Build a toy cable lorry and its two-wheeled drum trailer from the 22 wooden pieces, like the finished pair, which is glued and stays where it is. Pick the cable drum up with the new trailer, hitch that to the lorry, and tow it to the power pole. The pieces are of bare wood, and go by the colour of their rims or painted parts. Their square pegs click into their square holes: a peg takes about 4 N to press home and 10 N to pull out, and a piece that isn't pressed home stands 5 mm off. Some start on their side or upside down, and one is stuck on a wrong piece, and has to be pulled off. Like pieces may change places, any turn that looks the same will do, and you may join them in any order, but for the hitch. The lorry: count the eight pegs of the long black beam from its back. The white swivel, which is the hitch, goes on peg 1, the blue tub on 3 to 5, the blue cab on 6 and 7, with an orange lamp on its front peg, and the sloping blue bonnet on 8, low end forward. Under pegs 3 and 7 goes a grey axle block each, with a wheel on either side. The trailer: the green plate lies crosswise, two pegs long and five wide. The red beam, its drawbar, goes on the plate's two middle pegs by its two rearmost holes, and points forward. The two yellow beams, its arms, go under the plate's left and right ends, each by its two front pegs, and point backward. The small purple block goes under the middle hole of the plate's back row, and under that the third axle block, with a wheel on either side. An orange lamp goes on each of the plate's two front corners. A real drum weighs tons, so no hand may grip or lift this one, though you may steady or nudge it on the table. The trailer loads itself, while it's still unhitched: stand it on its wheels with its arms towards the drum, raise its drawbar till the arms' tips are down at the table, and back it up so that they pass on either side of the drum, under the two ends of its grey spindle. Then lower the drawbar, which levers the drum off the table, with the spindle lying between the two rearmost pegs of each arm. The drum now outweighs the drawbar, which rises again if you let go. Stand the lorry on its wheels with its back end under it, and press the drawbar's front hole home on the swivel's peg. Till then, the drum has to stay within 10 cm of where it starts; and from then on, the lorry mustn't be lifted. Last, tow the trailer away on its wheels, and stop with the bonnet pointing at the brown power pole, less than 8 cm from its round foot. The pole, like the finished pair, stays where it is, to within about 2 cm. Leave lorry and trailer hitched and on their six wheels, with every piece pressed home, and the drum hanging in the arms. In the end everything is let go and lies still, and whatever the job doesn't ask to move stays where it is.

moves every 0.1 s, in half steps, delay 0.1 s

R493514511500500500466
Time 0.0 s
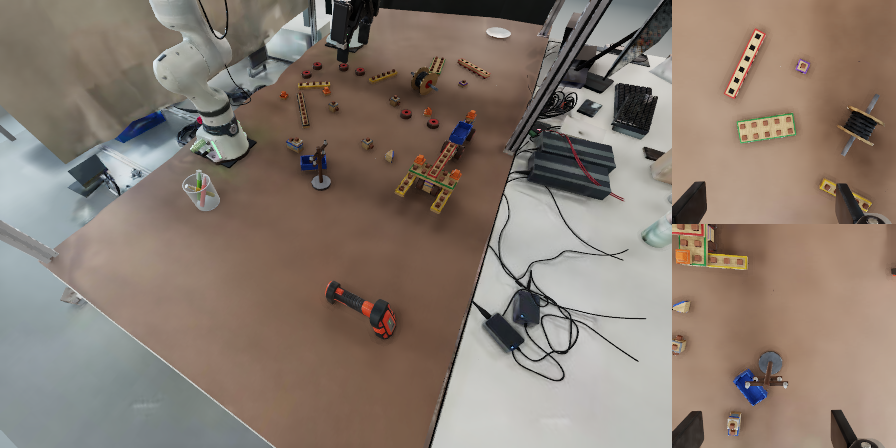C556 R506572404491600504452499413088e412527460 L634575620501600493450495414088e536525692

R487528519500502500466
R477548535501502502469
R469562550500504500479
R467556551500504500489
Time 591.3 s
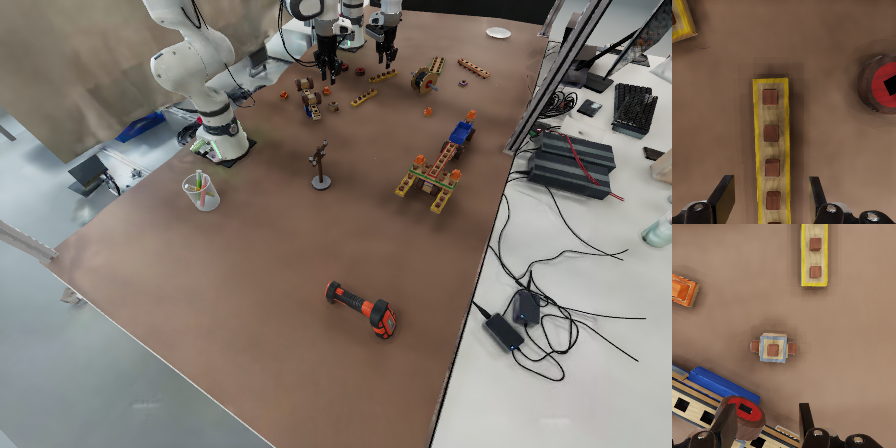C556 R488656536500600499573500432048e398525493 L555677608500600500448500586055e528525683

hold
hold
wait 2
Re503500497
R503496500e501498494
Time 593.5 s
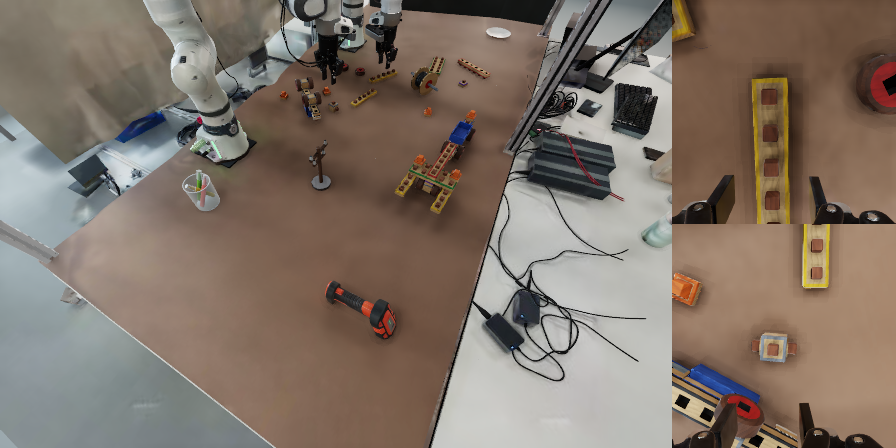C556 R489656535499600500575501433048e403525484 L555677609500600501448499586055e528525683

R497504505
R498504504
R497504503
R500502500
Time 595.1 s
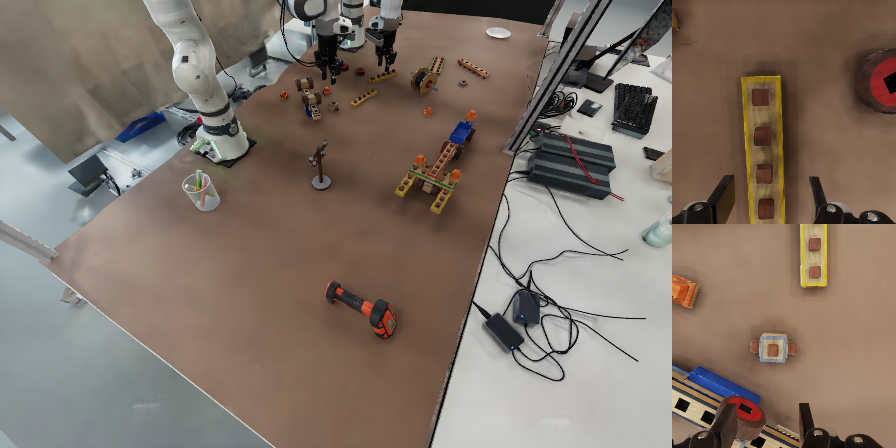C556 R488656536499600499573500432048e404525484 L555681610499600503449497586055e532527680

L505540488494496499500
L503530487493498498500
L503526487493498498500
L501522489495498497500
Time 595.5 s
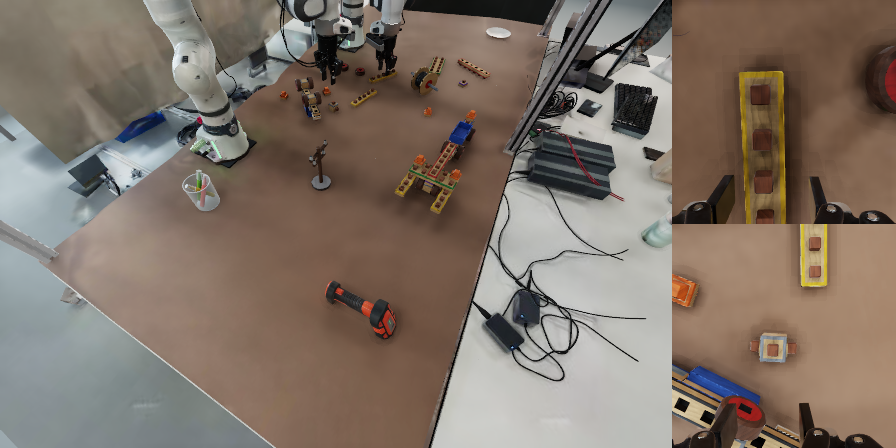C556 R488656536499600499573500432048e404525484 L555686610499600503448497586055e537529677

L501518489495498497500
L501518489495498497500
L500518487493498498500
L501518489493500498500
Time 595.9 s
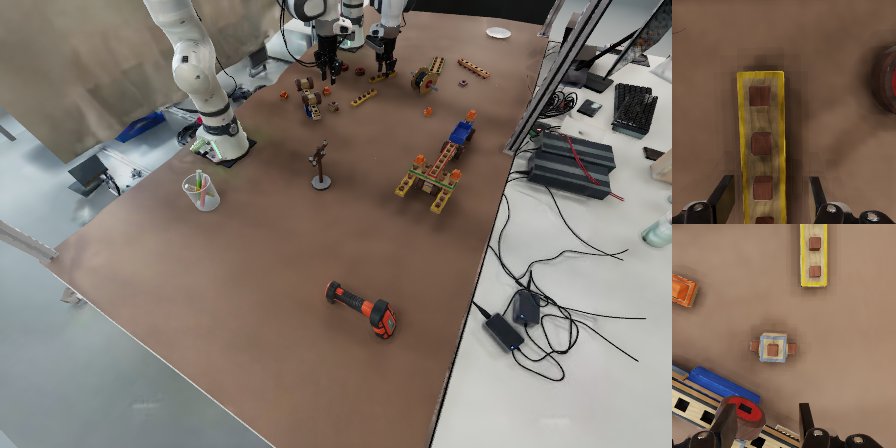C556 R488656536499600499573500432048e404525484 L556688610499600503448497585055e539530675

L501518489493500498500
L501514489495498497500
L499512490495498497500
L499508490495498497500
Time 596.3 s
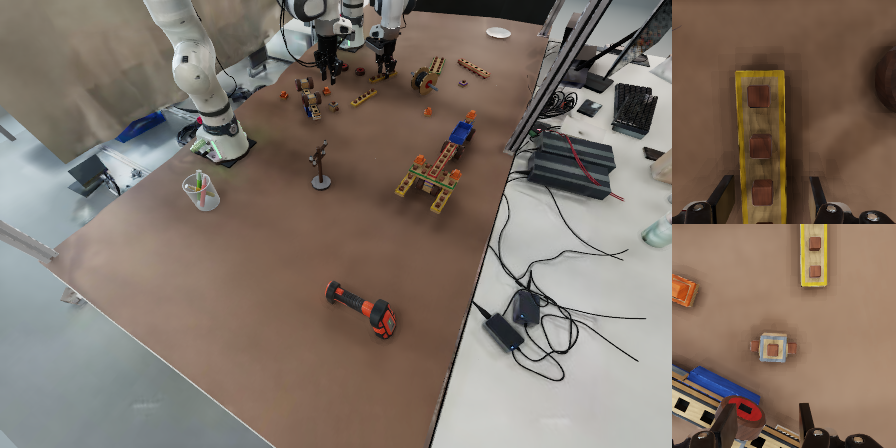C556 R488656536499600499573500432048e404525484 L556690610499600503448497586055e540531674

L499506490493500498500
L501504489493500498500
L501504489493500498500
L501506494
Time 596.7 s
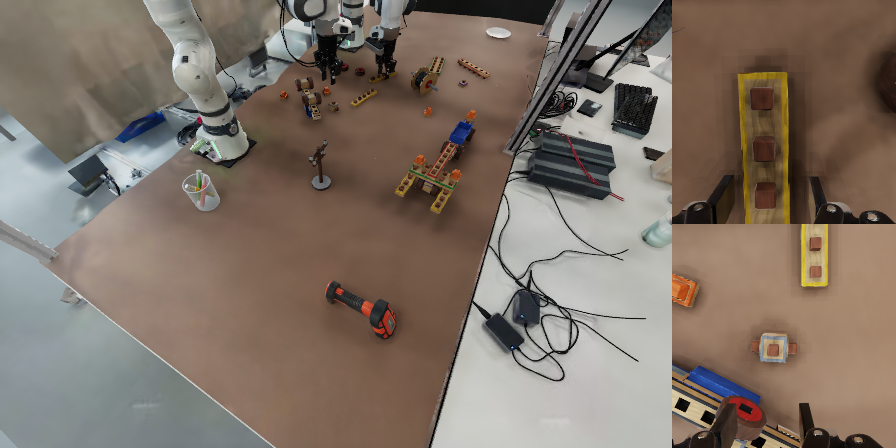C556 R488656536499600499573500432048e404525484 L556690608500600501448499586055e540531673

L497504497
L496502501
L497500503
L498498504
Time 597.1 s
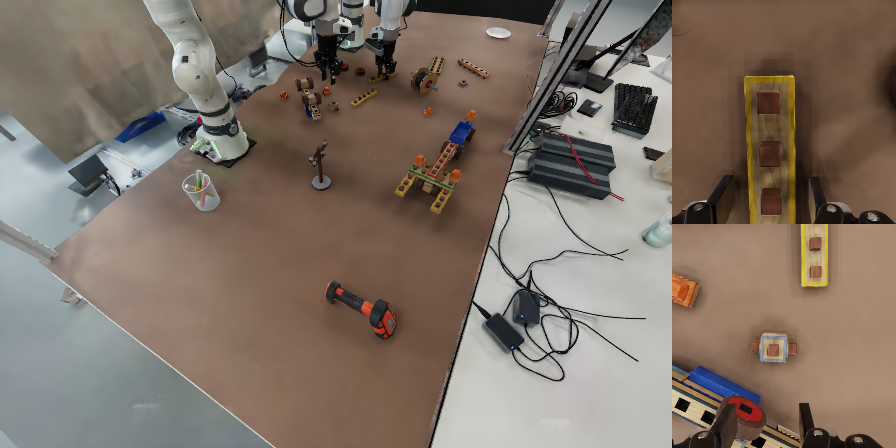C556 R488656536499600499573500432048e404525484 L556691608500600500448500585055e541532673

L501498504
L501498504
L501498504
L500498503
hold
hold
L501496502
L501496502
L501496502
L501496502
L501496502
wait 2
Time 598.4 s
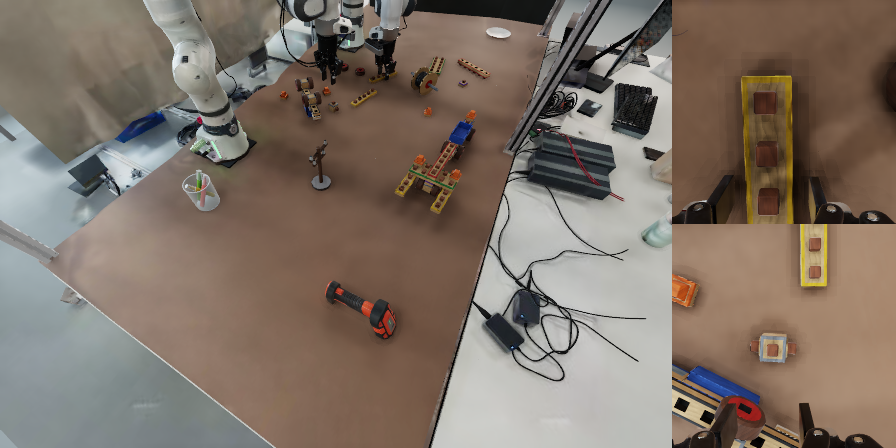C556 R488656536500600499573500432048e404525484 L556691608500600500448500585055e541531673

L500500500500500500460
L500500500501500502460
L500500500501500502460
L500500500501500502460
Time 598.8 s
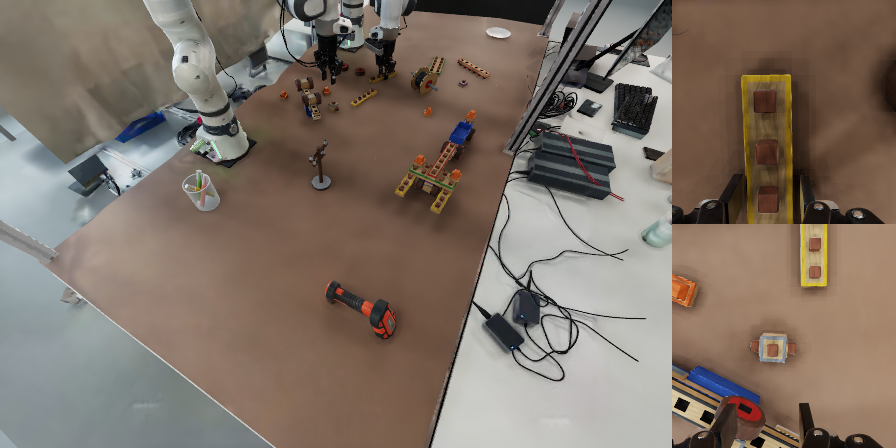C556 R488656536500600499573500432048e404525484 L556690608500600500448500585038e540531673

L500500500501500502467
L500502500501500502469
L500502500501500502469
L500502500501500502469
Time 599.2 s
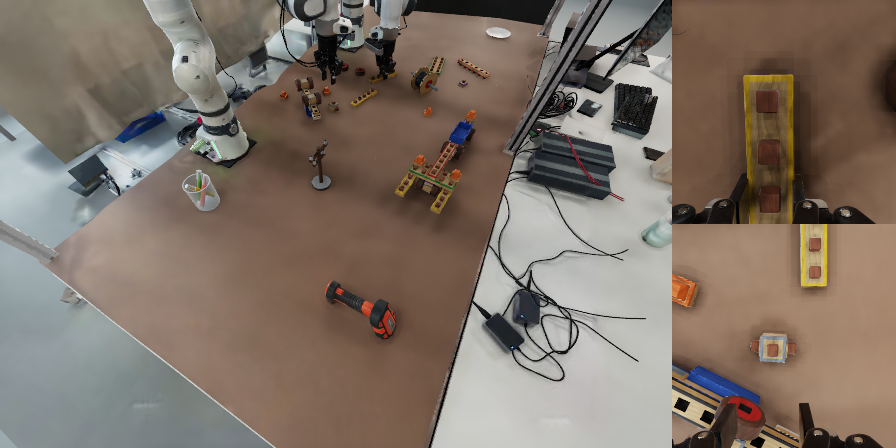C556 R488656536500600499573500432048e404525484 L556690608500600500448500585031e540531673

hold
hold
hold
hold
hold
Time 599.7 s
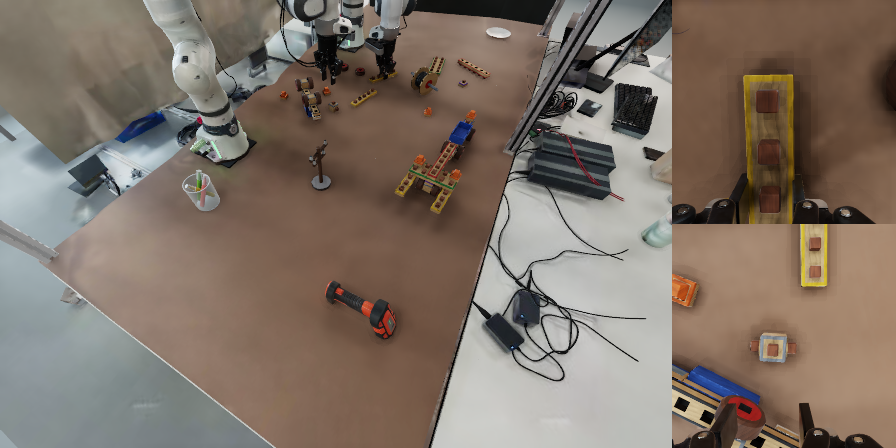C556 R488656536500600499573500432048e404525484 L556690608500600499448500585031e541531673

hold
hold
hold
L499482498
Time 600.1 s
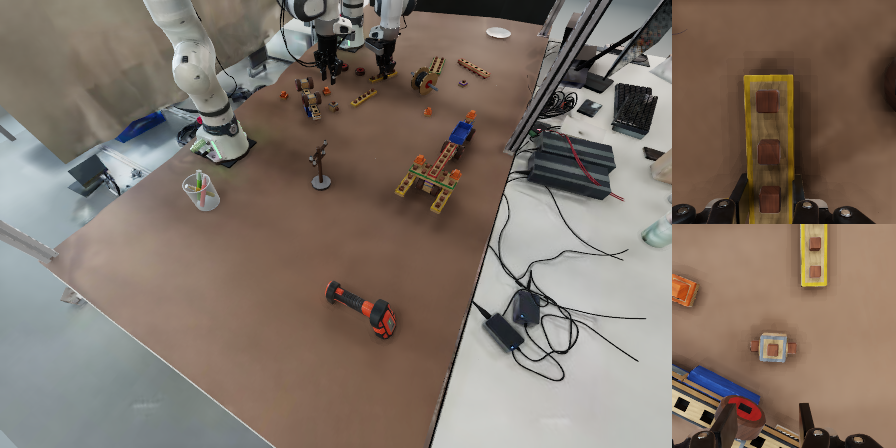C556 R488656536500600499573500432048e404525484 L556690608500600500448500586031e540531673

L499464498
L500434482499496498490
L503408466499496496490
L502414441498494494490
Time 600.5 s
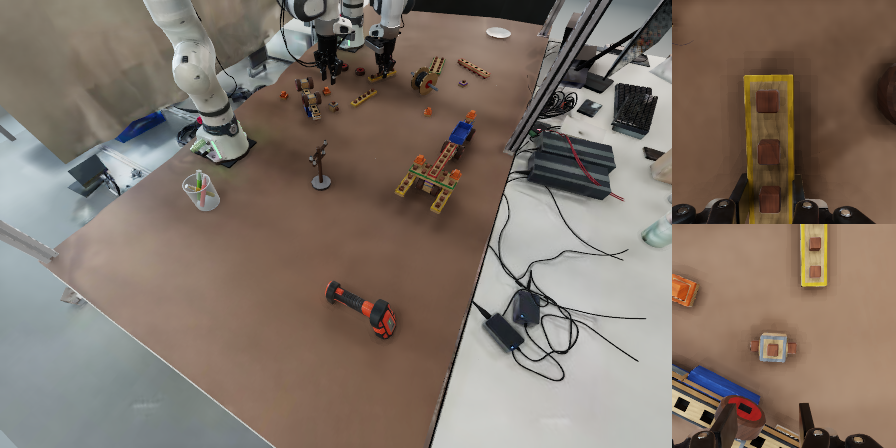C556 R488656536500600499573500432048e404525484 L554686606497600501447498585031e538530675

L500432422498492494490
L498456410499490496490
L495478429500488497490
L493494423502486499490
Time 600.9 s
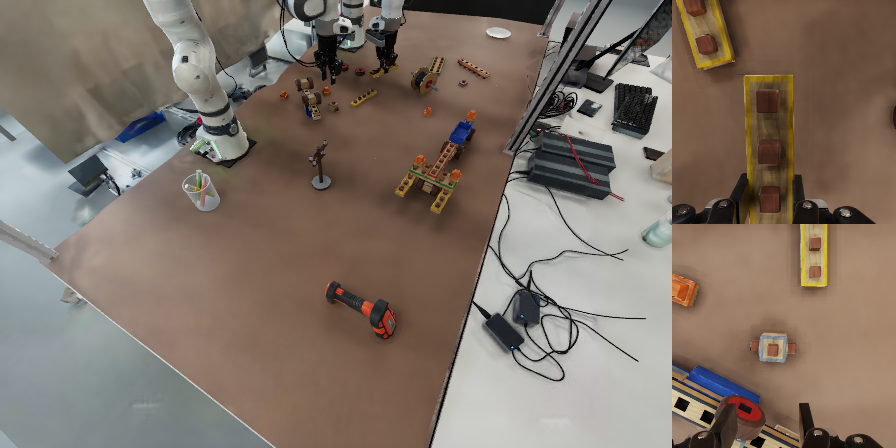C556 R488656536500600499573500432048e404525484 L554677597499600500445500584031e534528677

L493504414502486499490
L496510402500486497490
L500512416500488497490
L503514414500488497490
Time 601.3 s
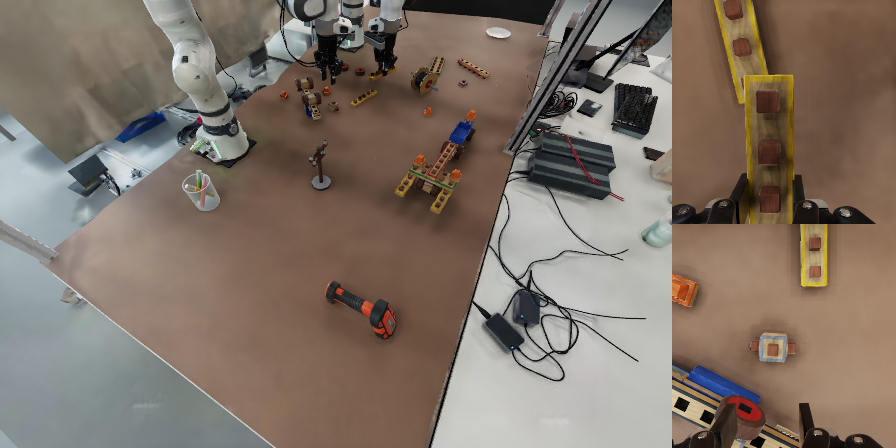C556 R488656536500600499573500432048e404525484 L551675586498600500441499581031e536530673

L505512410502486496490
L505510400501486494490
L508510415501488494490
L507510411501488494490
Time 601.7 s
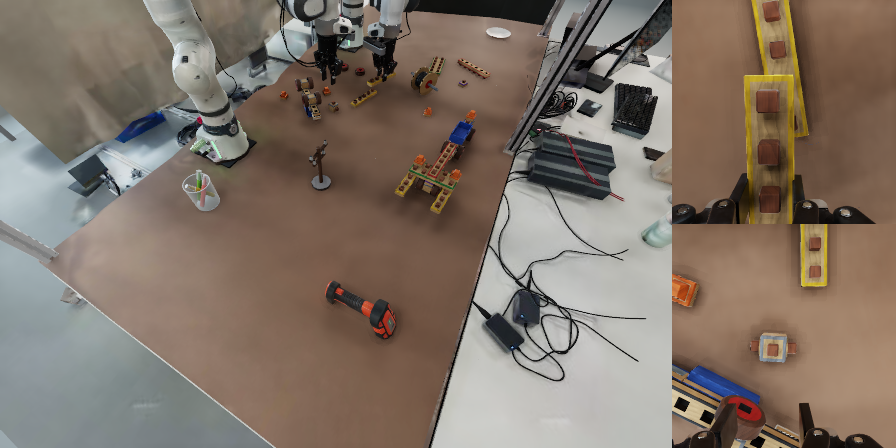C556 R488656536500600499573500432048e404525484 L549675574497600499437499578031e540535666

L510512409501486494490
L509512399502486493490
L512512414501488492490
L511518410501488492490
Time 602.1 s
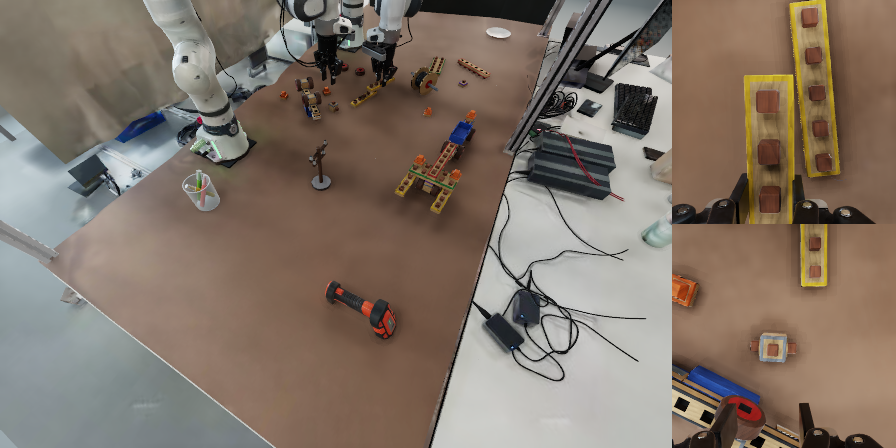C556 R488656536500600499573500432048e404525484 L547675563496600500434498575031e542539659

L511524410501488492490
L512526412501486492490
L515524428501488492490
L517534442501490492490
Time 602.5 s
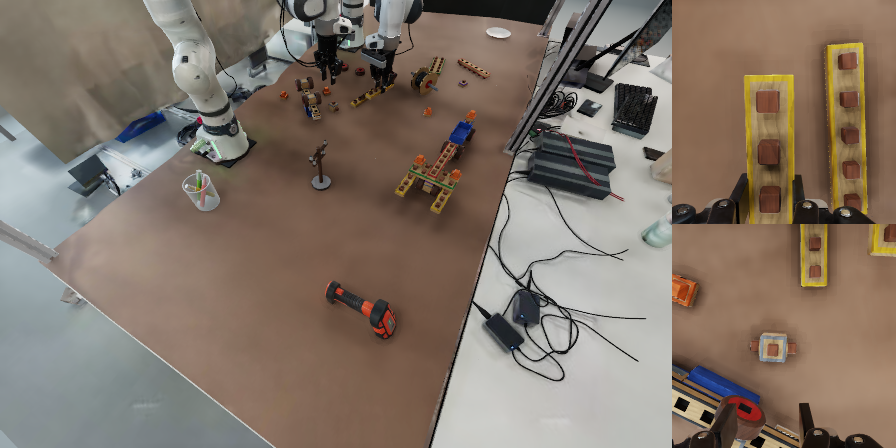C556 R488656536500600499573500432048e404525484 L545677552496600500431497572031e543545652

L520538455501492492490
L523540462499492490490
L521538466499494490490
L521532469499494490490
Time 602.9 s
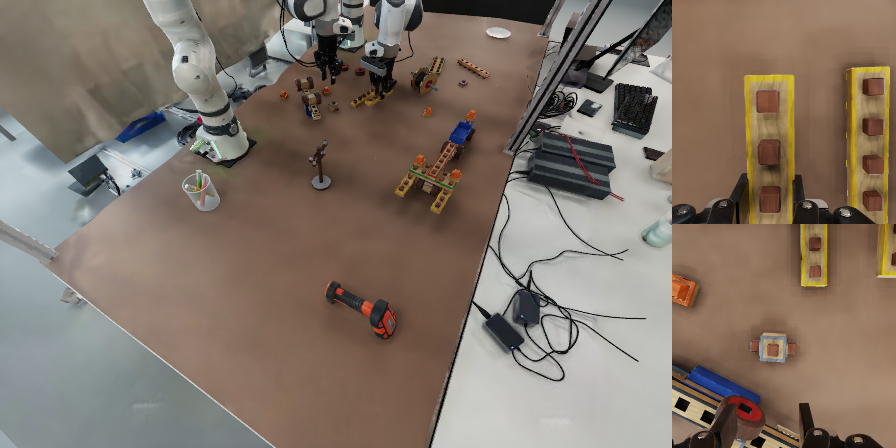C556 R488656536500600499573500432048e404525484 L544681547495600500429496570031e543550647

L521522475498494488490
L522520479498496488490
L523520484498496488490
L521522485497496490490
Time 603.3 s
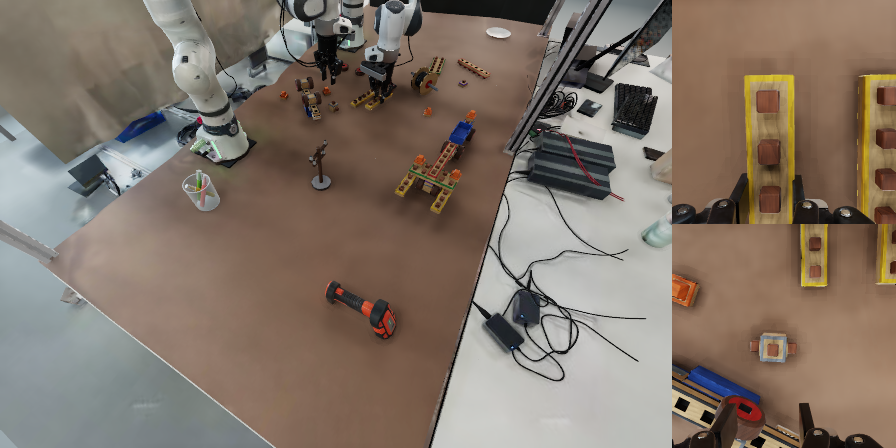C556 R488656536500600499573500432048e404525484 L544684546495600501428496570031e544553645

L521526485497496490490
L521522485497496490490
L521516482497496490490
L520512481495496488490
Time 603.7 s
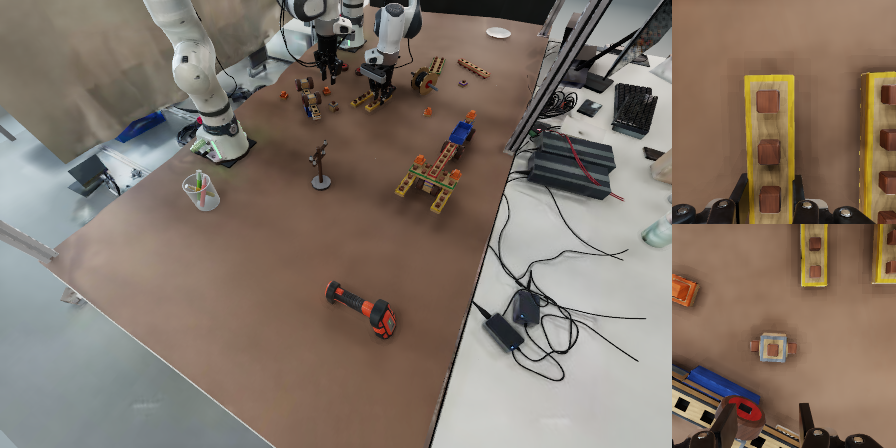C556 R488656536500600499573500432048e404525484 L544687546495600502428495569031e544554644

L521508482494498490490
L521506482494498490490
L521506482494498490490
L517506483495498491490
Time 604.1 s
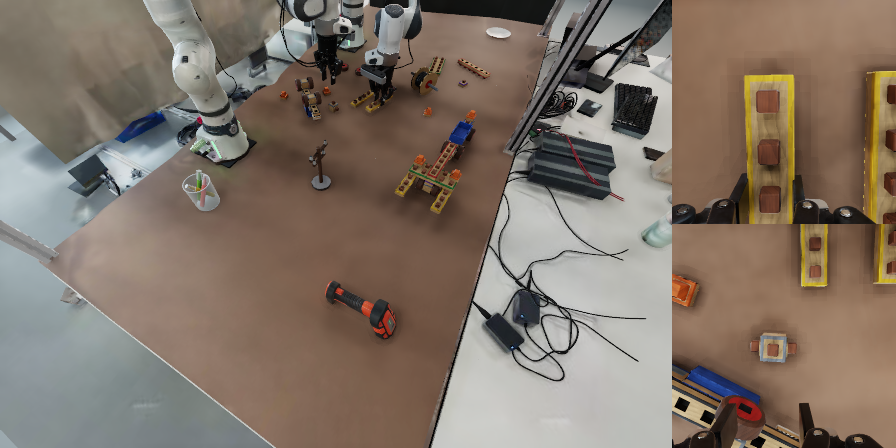C556 R488656536500600499573500432048e404525484 L545687545497600502428497569032e544554644

L508506488496498495490
L504504492
L502502496
hold
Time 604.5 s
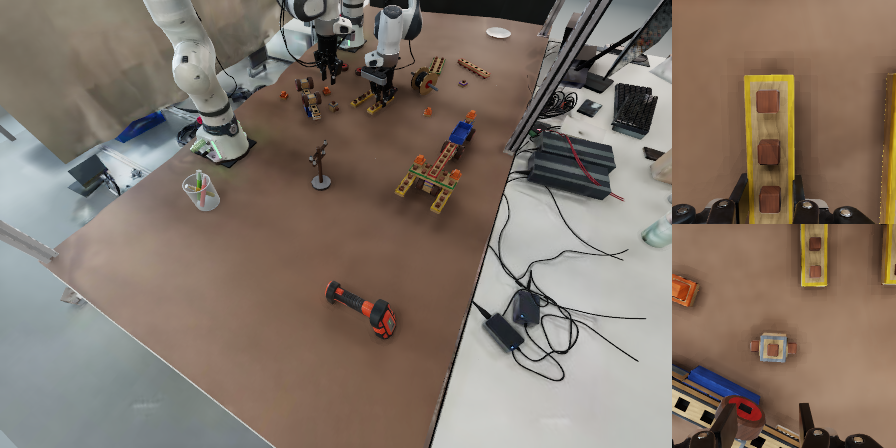C556 R488656536500600499573500432048e404525484 L547688544500600500427500569032e543555643

hold
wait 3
L509498492
L518498485
L521498482
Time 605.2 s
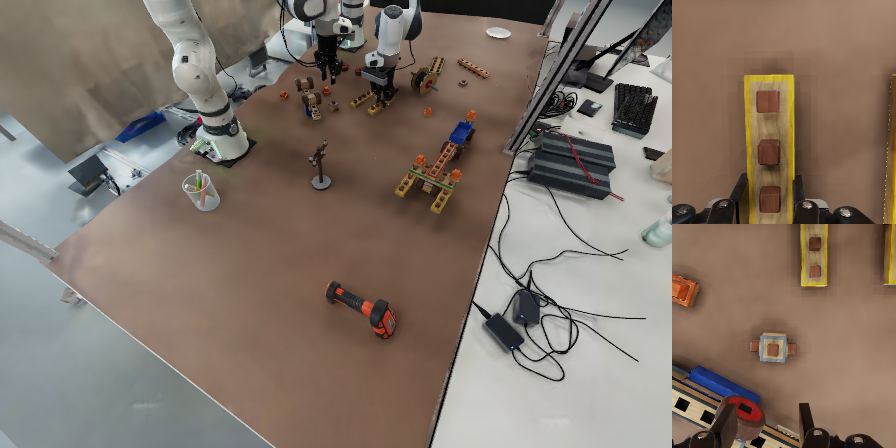C556 R488656536500600499573500432048e404525484 L547688543500600499427500568032e543555643

L521502482
L520506486
L517508489
L512508495
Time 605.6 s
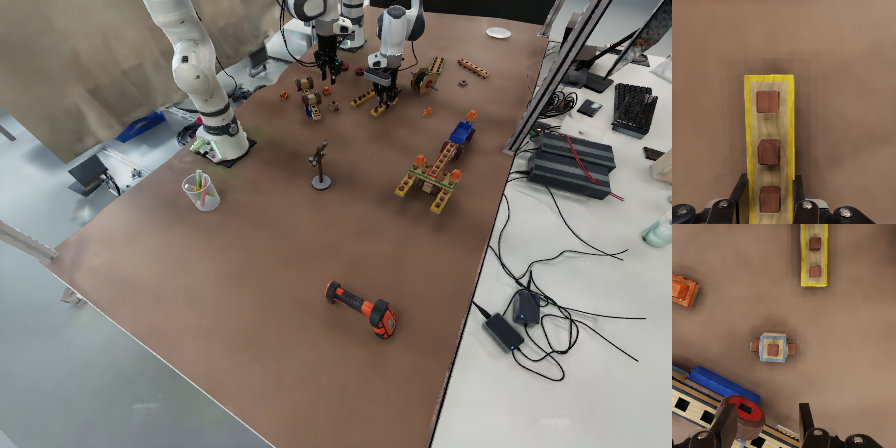C556 R488656536500600499573500432048e404525484 L550688540500600497426502567032e544557642

L508506501505504503490
L505504506505504503490
L504502507505504503490
L502500509505504503490
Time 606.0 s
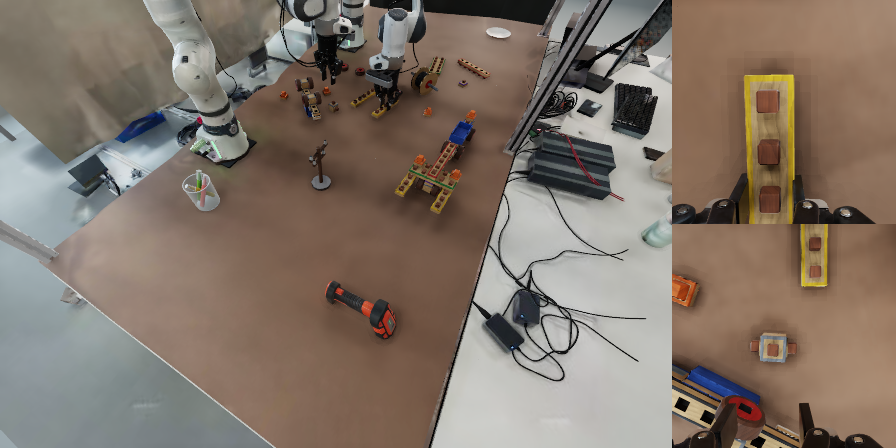C556 R488656536500600499573500432048e404525484 L551689538500600497426502567032e545559641

L502500509504504502490
L499500508504504502490
L497502505
L495502504
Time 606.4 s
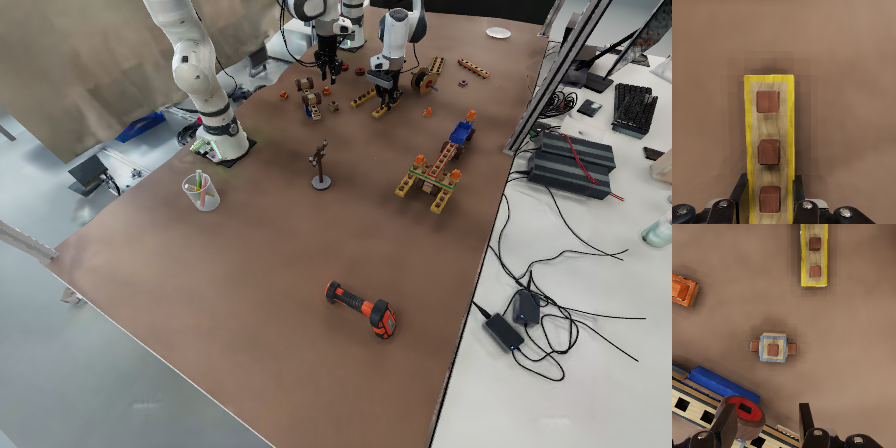C556 R488656536500600499573500432048e404525484 L552689539500600499427501568032e545559641

L496502501
L494502499
L494502499
L494502499
L494502499
L496502498
L497502500
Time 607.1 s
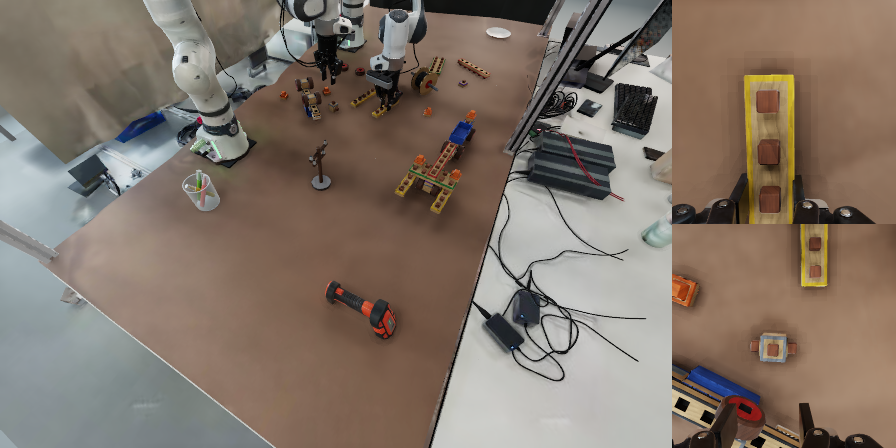C556 R488656536500600499573500432048e404525484 L552690539500600499427500569032e545559640

hold
L500502500
L500502500
L500504500
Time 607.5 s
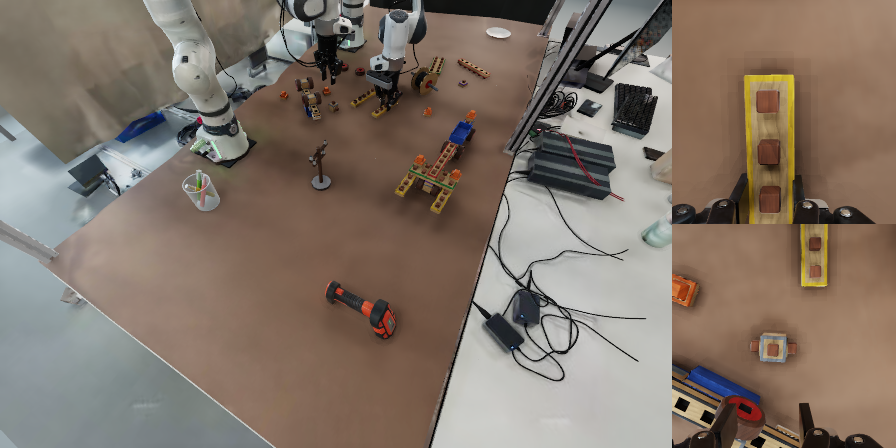C556 R488656536500600499573500432048e404525484 L552690539499600499427500568032e545559640

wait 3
L502502499
L502502499
L502504499
L500504497
L500504497
L500504497
L500504497
L500504497
L500504497
L500504497
L500504497
L500504497
L502504499
L500500497
L502496496
L502494496
L500492497
L500492497
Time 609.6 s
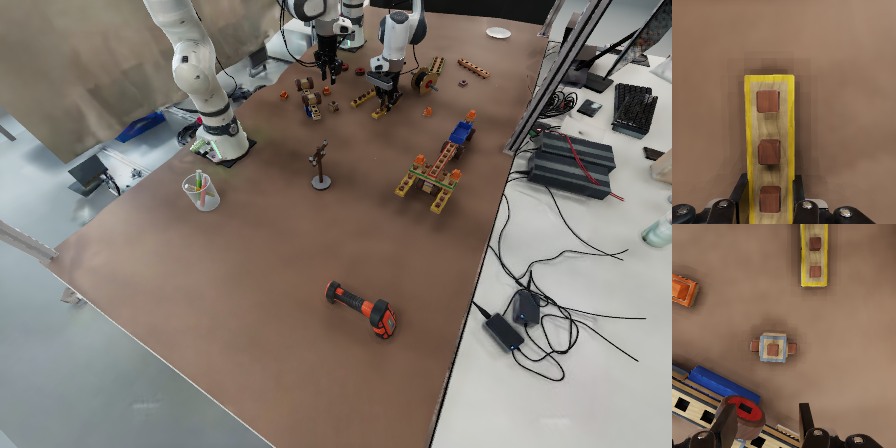C556 R488656536500600499573500432048e404525484 L552690539499600499427500568031e545560640

L500492500
L500492500
L498494501
L498494501
L498494501
L498496501
L498496501
hold
L498498501
hold
L500500503
hold
L503502503
hold
L503502503
L503504503
L503504503
L503504503
L503504503
L501504502
L500504503
L498504501
L500504503
L498504501
L498504501
L498500504
L498496504
L498494504
L498492504
L498492504
L498492504
L498492504
L498494504
L498494504
L498494504
L499496506
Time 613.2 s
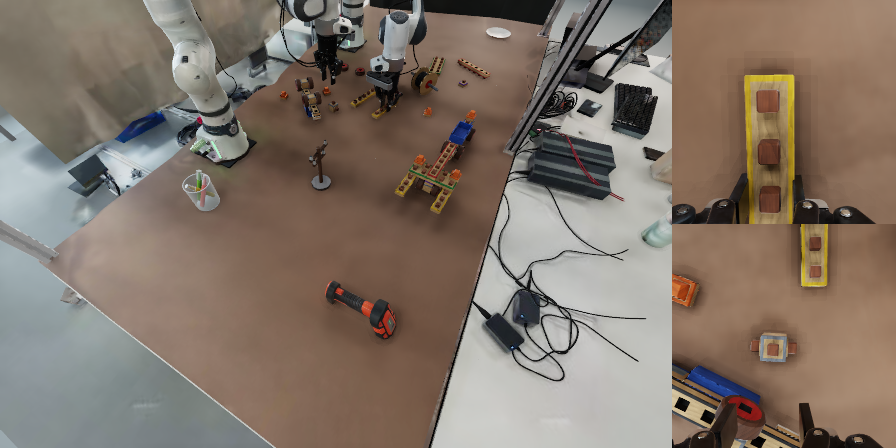C556 R488656536500600499573500432048e404525484 L551690539499600499427500568032e545560640

L501498504
hold
hold
L500502500
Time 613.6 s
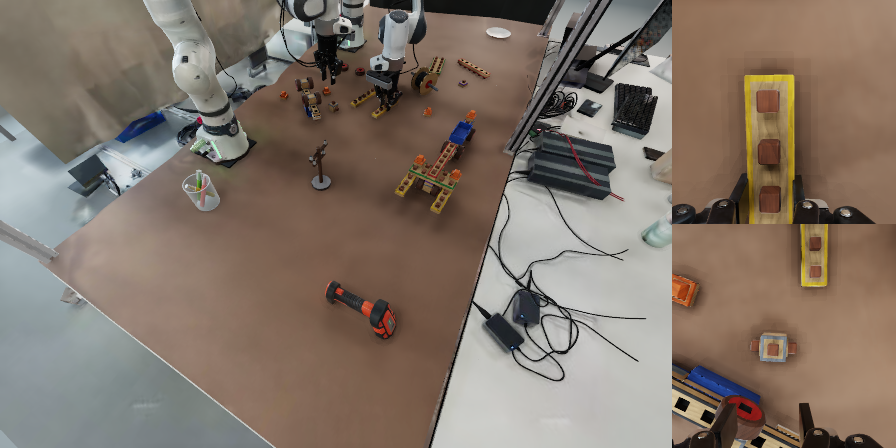C556 R488656536500600499573500432048e403525484 L551690539499600499427500568032e545559640

L500504500
L500504500
L502504499
L502504499
L500504497
L500504497
L500506497
L500506497
L500506497
L500506497
L500504497
L500504497
L500504497
L500504497
L500504497
L500504497
L500504497
L500504497
L500504497
L500504497
R500486500 L500502500
R501472502 L500500503
R500446503502500499500 L500500503500500500522
R502426506 L500500503500500500522
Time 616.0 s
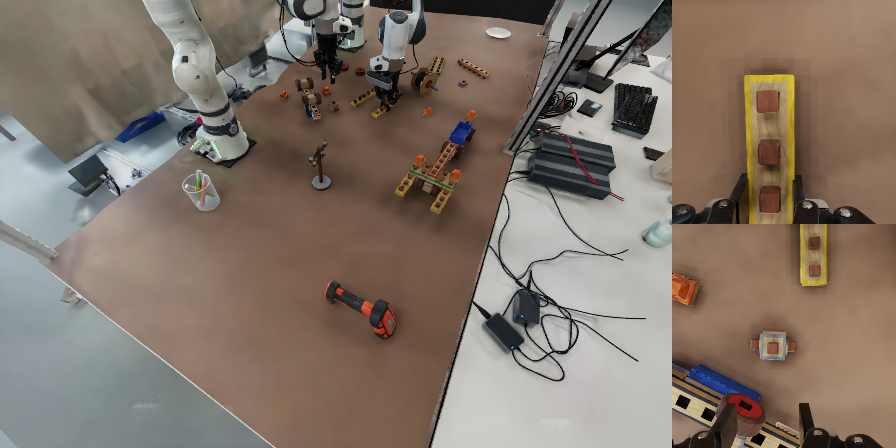C556 R488655536499600499573500432048e402524484 L552690540499600499427500568032e545559640

R502416506 L500500503500500500522
R502416506 L500498503500500500515
R502434506 L501476502500500500507
R502450506 L501454502
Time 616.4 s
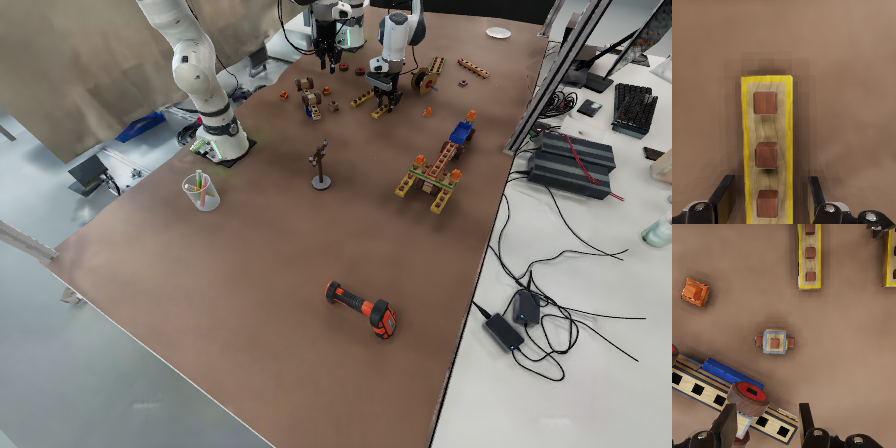C556 R488642536501600499573499432048e395523483 L551691540499600499427500568053e545559640

R504472505 L505426506500500500533
R505488506 L509400514502498499533
R505496506 L508400522503498500532
R505500506 L512396539506498501525
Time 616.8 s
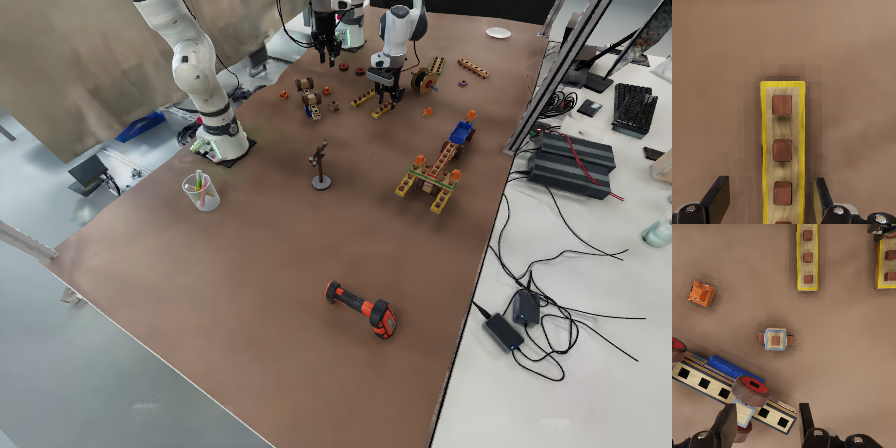C556 R488639536501600499573499432048e392523482 L553683537500600496427503568070e544556642

R505500506 L514396554507496502516
R505500506 L517396564507496502508
R507500505 L510418559507496502500
R507500505 L518426574508496501500
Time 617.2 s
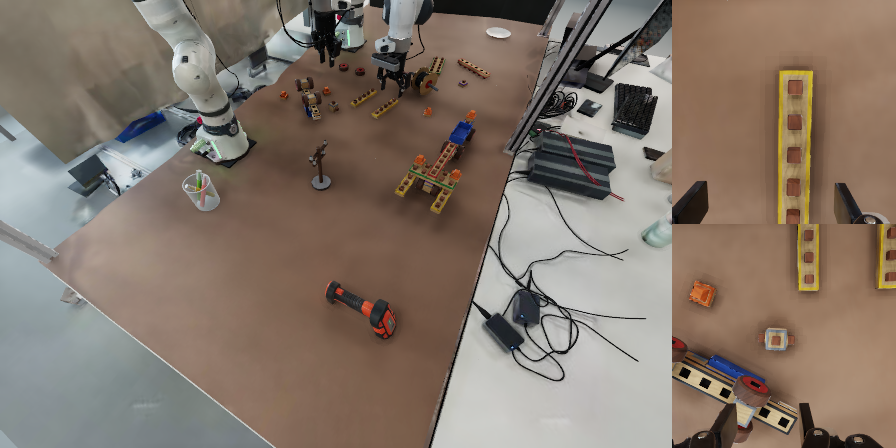C556 R488639536501600499573499432048e392523482 L556672539500600496425503567086e543550647

R505502503 L524434584510494502500
R504504505 L533436595508494504500
R503504503 L527446582507494502500
R500502503 L530458589507494502500
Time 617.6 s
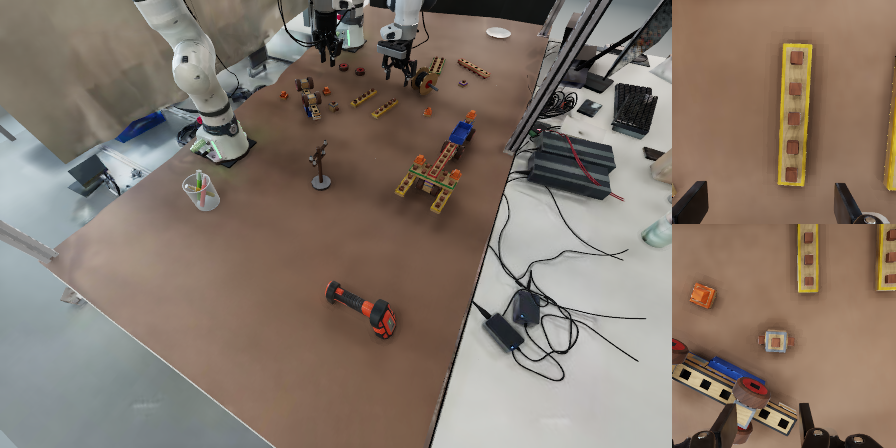C556 R489639536500600500573500432048e393523482 L563663546500600496423502564086e543544654

L533468595507494502500
L539476606507494502500
L530480589507496502500
L536482590504494502500
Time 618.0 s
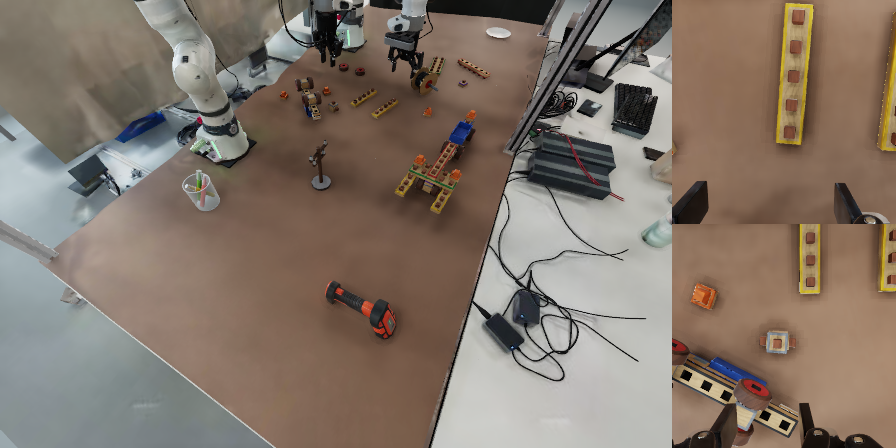C556 R489639537500600500573500432048e394523482 L569661556500600498421501562086e543539660

L537482589503494500500
L544484596503492500500
L535486580
L537486581
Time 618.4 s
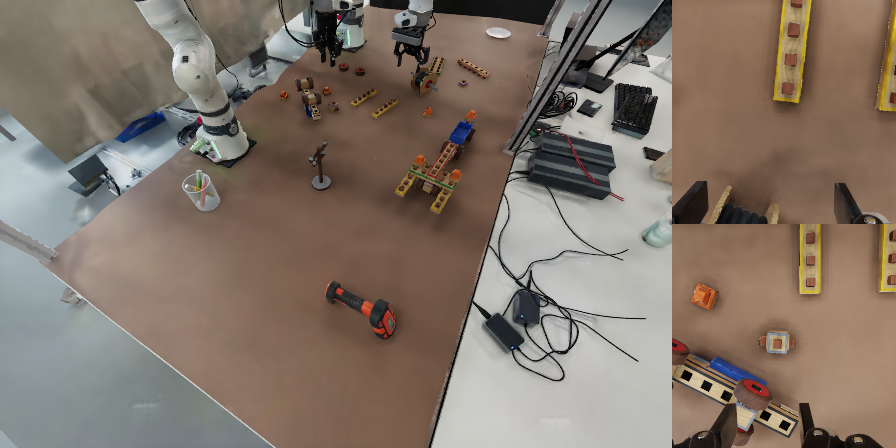C556 R489639537500600500573500432048e394523482 L577660566499600500419500559086e543536665

L538486583500494500500
L544488591500494500500
L533488577
L535488580500494500500
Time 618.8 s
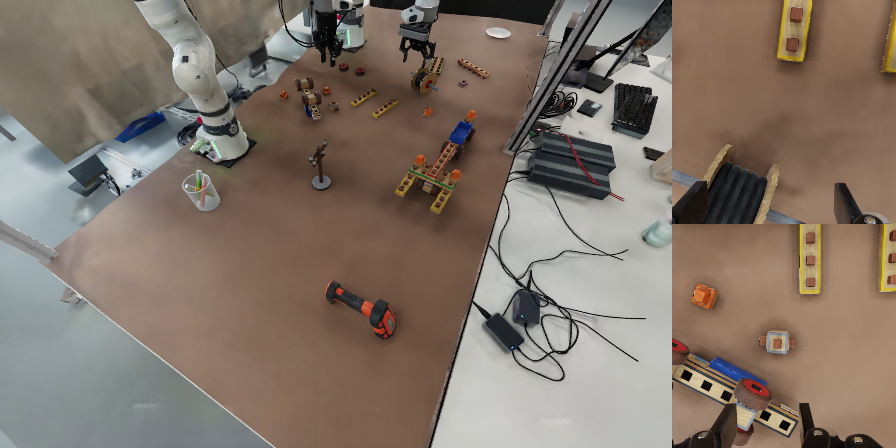C556 R489639537500600500573500432048e394523482 L583660574499600500418499557086e543534669

L537488581500494500500
L542488588500492500500
L532488575500494500500
L533488577500494500500
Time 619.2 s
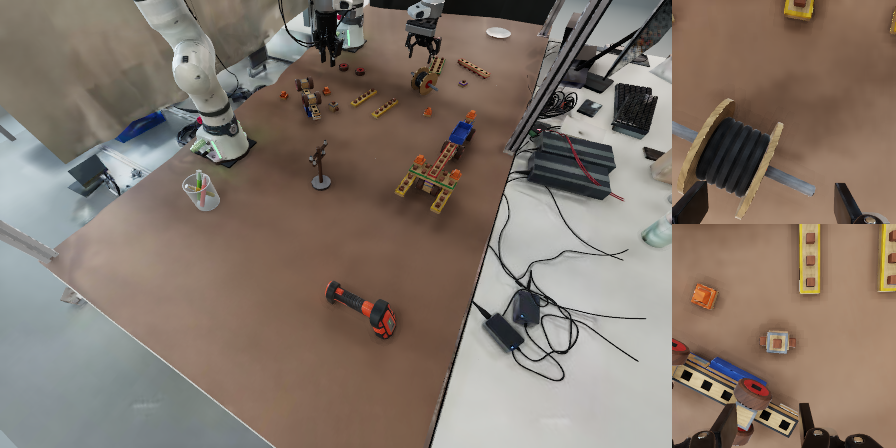C556 R489639537500600500573500432048e393523482 L591660583499600500416499554086e543532673

L534488578500494500500
L541488586500492500500
L531488571
L533488574500494500500
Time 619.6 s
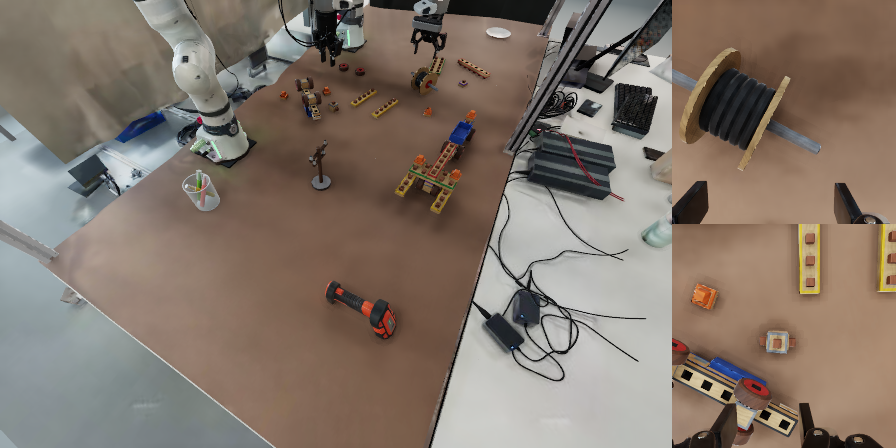C556 R489638537500600500573500432048e393523482 L600660594499600500414499551086e543530677

L534488575500494500500
L541490583500494500500
L529490569
L531490571497494500500
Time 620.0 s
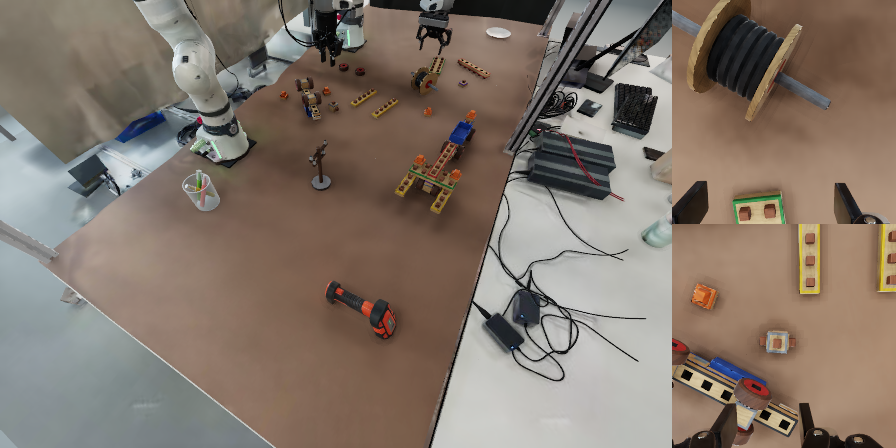C556 R489638537500600500573500432048e393523482 L606660602500600501412499548086e543530680

L532492572498494501500
L537492581498492501500
L528492568
L529498569500494500500
